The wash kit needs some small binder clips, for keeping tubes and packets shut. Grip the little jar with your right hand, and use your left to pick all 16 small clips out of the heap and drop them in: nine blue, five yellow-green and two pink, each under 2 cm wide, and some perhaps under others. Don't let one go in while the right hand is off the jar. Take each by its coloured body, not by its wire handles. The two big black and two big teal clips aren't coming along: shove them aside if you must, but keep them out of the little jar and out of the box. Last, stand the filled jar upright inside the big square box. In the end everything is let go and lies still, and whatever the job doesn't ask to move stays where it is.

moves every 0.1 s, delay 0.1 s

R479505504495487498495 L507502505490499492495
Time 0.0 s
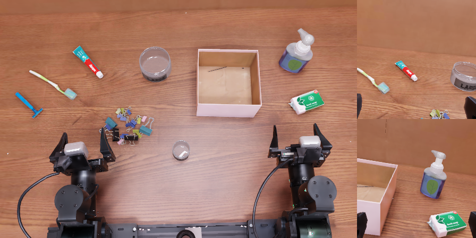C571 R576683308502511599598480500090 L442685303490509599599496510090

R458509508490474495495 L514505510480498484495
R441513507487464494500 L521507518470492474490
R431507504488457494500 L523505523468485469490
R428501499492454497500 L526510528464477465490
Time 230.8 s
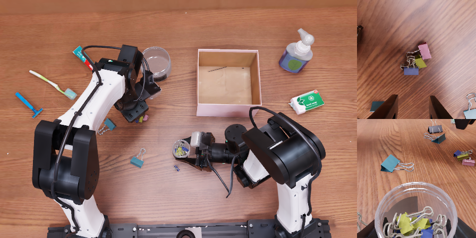C571 R501721301406531514515500599050 L465716326502600498565497424028

L493502501
L493501501
L493501501
L493501501
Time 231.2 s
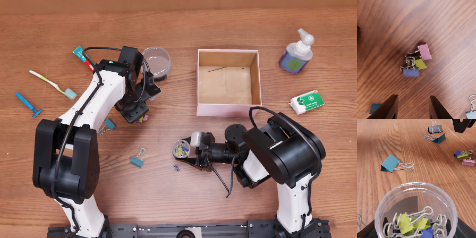C571 R501721301406531514515500599050 L465716325502600498565497424028

L494501502
L496500501
L498500500
hold
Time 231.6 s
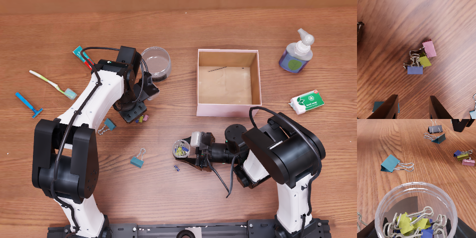C571 R501721301406531514515500599050 L464716326501600498565498424028

hold
hold
L500511500
L501522499499499500500
L501530497
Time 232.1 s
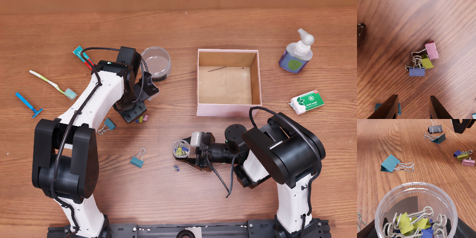C571 R501721301406531514515500599050 L464718327501600500565499424028

L500533496
L500526497
L501519497
L501511498
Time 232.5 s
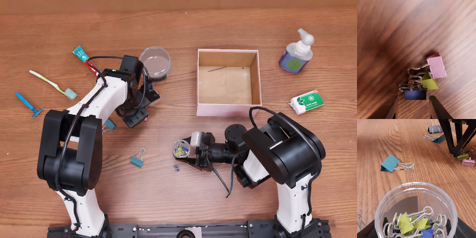C571 R501721301406531514515500599050 L464728326501600498565498424028

L501506499
L501504499
L501503499
L501503499
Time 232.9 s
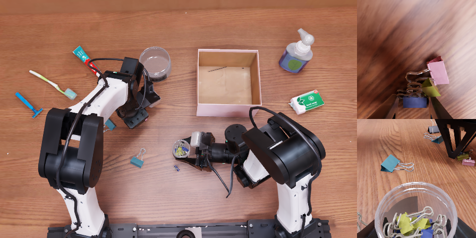C571 R501721301406531514515500599050 L464729326501600498566498424028

L501502499
L501502499
L501502499
L501502499
L501502499
L500502499
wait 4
L500502499500499500495
L500502499500500500495
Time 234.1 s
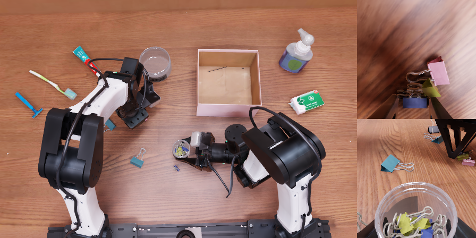C571 R501721301406531514515500599050 L463729326500600499566499425024

L500502499499500500490
L501501498499500499490
L501501498499500499491
L501502498499500499493
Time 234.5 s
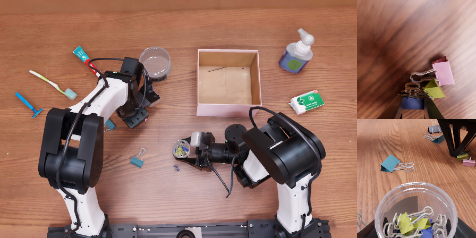C571 R501721301406531514515500599050 L463729326500600499566499425018

L502501498499500499495
L502501498499501499495
L503494504499500499505
L504487510
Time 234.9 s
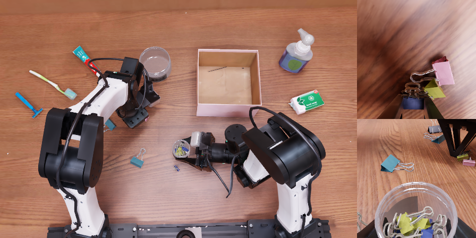C571 R501721301406531514515500599050 L463729326500600498566499425018

L505477511
L505468511503500499500
L507460507505500498500
L509455503507500498500
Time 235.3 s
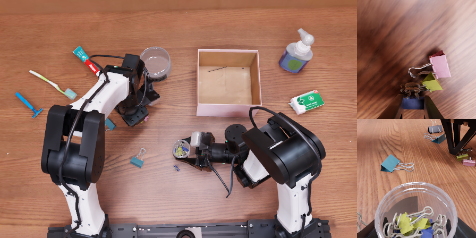C571 R501721301406531514515500599050 L463726325499600491567495426018

L510457501508501498500
L511459503510501497500
L509467504509501497500
L506474504507501498500
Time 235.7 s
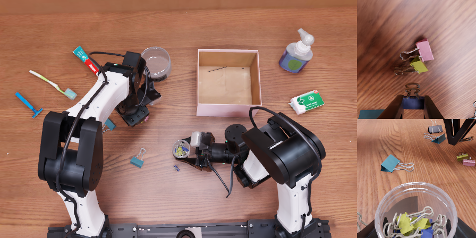C571 R501721301406531514515500599050 L464720324499600493567496426018

L505478503506501498500
L505479503506501498500
L505479503506501498500
L505479503506501498500
L504482503505501498500
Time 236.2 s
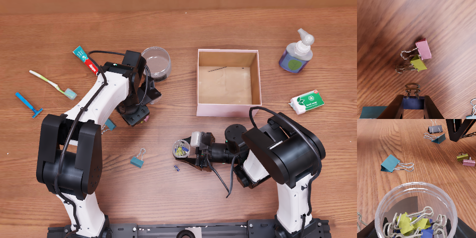C571 R501721301406531514515500599050 L465717324499600497566498425018

L503488502503500498500
L502495501
L502498502
L501498502
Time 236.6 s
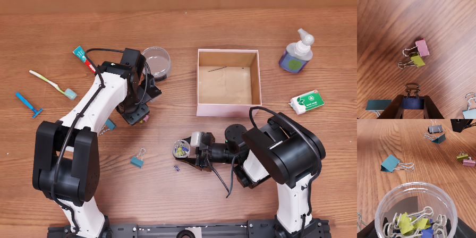C571 R501721301406531514515500599050 L466716324500600498566498425018

L501498502
L501498502
L500498502
L500498502
L500498502
L500498502
L500498502
L500499502
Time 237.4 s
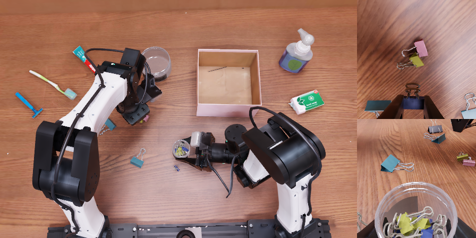C571 R501721301406531514515500599050 L466715324501600498566498425018

hold
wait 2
L508497493499493497500
L517494486498486493500
L531490473496477488500
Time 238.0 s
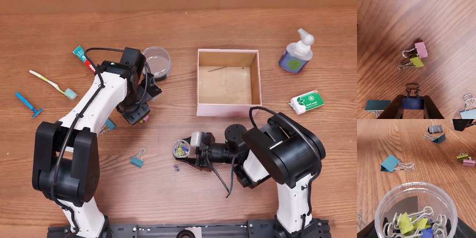C571 R501721301406531514515500599050 L469713323505600500572496430018

L541490460493472484500
L548494449489467482500
L552496445486464481500
L553500448484462481500
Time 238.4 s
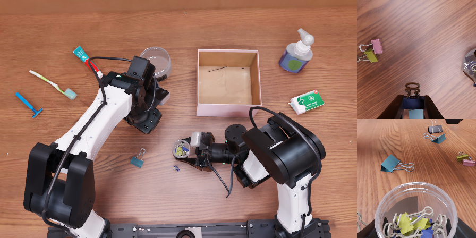C571 R501721301406531514515500599050 L482709310521598499585481450018

L552503451482462482500
L544509460480466484500
L536512469480469487500
L520516479483478492500
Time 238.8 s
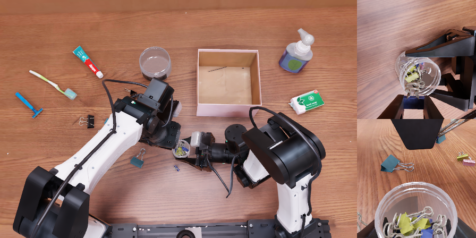C571 R501721301406531514515500599050 L499708298540591498590460482018

L508518485488487497500
L500516490492493499500
L499514491494497501500
L498512491495499501500
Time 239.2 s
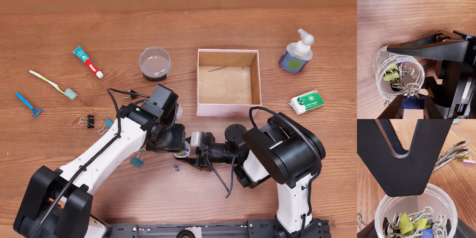C571 R501721301406531514515500599050 L502710296545589496589455495018

L498512492496500501500
L497512493497500502500
L497512493497500502500
L498510494497500502500
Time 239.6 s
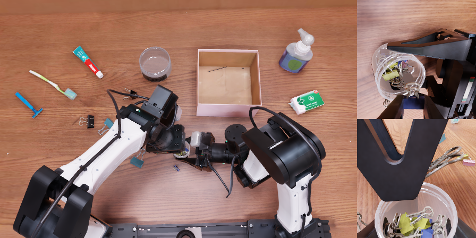C571 R501721301406531514515500599050 L502711295544589495589455496018

L499508496
L499506498
L499505499
L499504500
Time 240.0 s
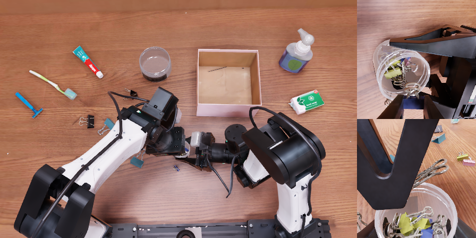C571 R501721301406531514515500599050 L502712294544590493590456497018

L499502500
hold
hold
hold
L500500500500500500514
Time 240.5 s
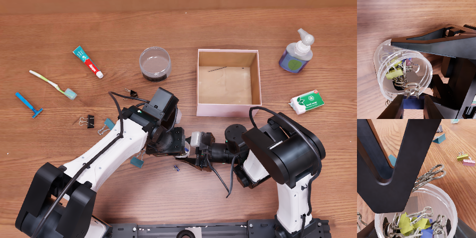C571 R501721301406531514515500599050 L502713294543590493590456497018

L500500500500500500510
hold
hold
hold
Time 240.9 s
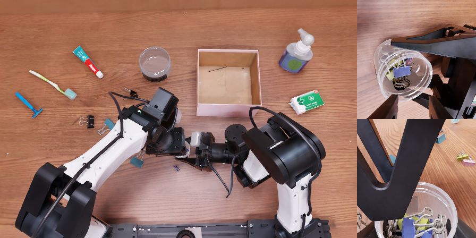C571 R501721301406531514515500599050 L502713294543590493590456497028

hold
hold
L493496508496489505500
L486492516492478509500
L477485532489464515500
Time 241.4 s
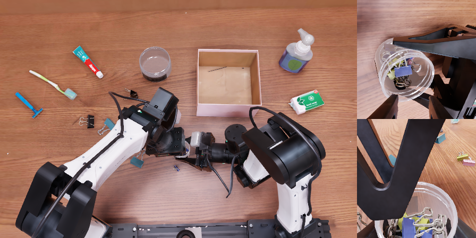C571 R501721301406531514515500599050 L499712294538592490592463510028

L470479547490454518500
L462479557492446520500
L457482560493441522500
L455487558495440522500
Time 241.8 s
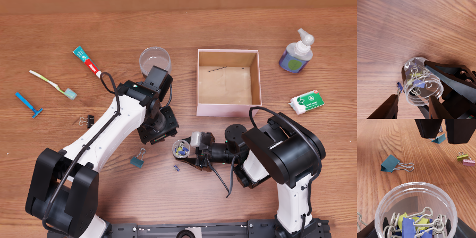C571 R501721301406531514515500599050 L490706309523597494579485559028

L455490556497440522500
L461494546500445521500
L466496539502449519500
L477512524503465513500
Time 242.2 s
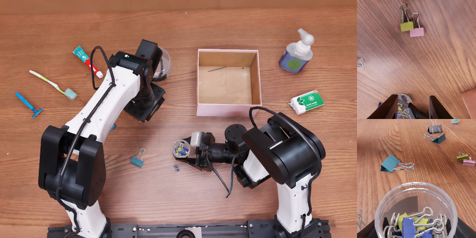C571 R501721301406531514515500599050 L483706321507600497545499589028

L484527515503478508500
L488530507501489505500
L489528499498493505500
L490516499499496504500
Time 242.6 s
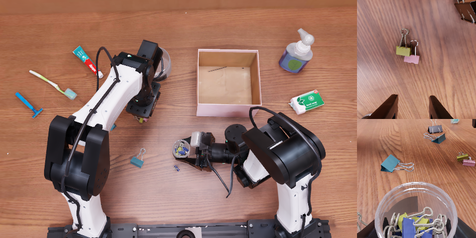C571 R501721301406531514515500599050 L481714324502600500530499595028

L492506500500497503500
L492501501500497503500
L493500502500498502500
L493500502500498502500
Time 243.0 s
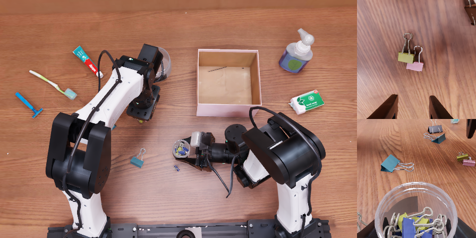C571 R501721301406531514515500599050 L481716324502600499529500596028

L493500502
L494500502
L496500502
L499500502
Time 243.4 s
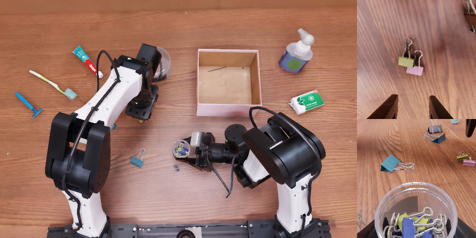C571 R501721301406531514515500599050 L479716324500600500528500596028

L500499502
L500499502
L501498502
L501498502
L501498502
L501498502
L501499501
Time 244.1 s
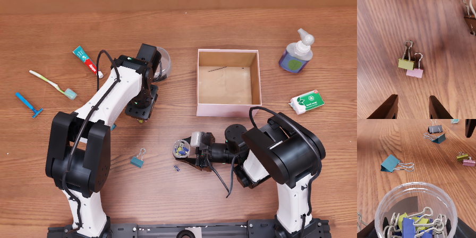C571 R501721301406531514515500599050 L479716325500600500528500596028

hold
hold
L500510499501504500500
L500521498501508500500
L498531493499508501500
